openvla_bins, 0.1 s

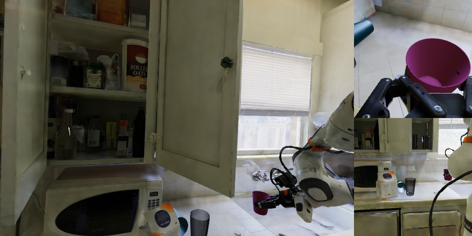R 391 405 819, -62 44 65, 74 5 68, 69. Camera 746, 4 -100 -1

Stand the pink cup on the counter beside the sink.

130 139 127 128 127 128 82
